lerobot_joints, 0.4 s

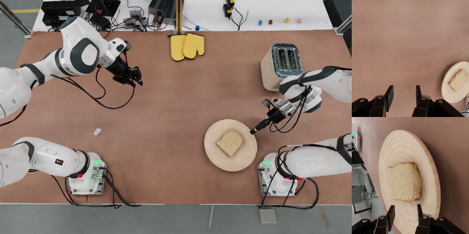R joints 16 -2 -22 -166 43 116 -75, 172 -397 96, -45 66 -60, 31 -51 -80, 40. L joints -18 -22 -13 -141 -35 122 -10, 344 210 317, -10 -43 -90, -1 -90 43, 40. Camera -89 12 1047, 34 2 -94, 1 -100 -2
{"right_j1.pos": 15.7, "right_j2.pos": -1.5, "right_j3.pos": -21.8, "right_j4.pos": -166.0, "right_j5.pos": 42.8, "right_j6.pos": 116.3, "right_j7.pos": -74.7, "right_grip.pos": 45, "left_j1.pos": -17.7, "left_j2.pos": -22.1, "left_j3.pos": -13.5, "left_j4.pos": -140.7, "left_j5.pos": -35.1, "left_j6.pos": 122.1, "left_j7.pos": -9.8, "left_grip.pos": 44}

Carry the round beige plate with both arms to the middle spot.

{"right_j1.pos": 13.9, "right_j2.pos": -0.4, "right_j3.pos": -23.4, "right_j4.pos": -164.6, "right_j5.pos": 40.6, "right_j6.pos": 114.4, "right_j7.pos": -74.4, "right_grip.pos": 45, "left_j1.pos": -22.4, "left_j2.pos": -22.1, "left_j3.pos": -15.8, "left_j4.pos": -146.8, "left_j5.pos": -45.2, "left_j6.pos": 130.7, "left_j7.pos": -5.9, "left_grip.pos": 45}
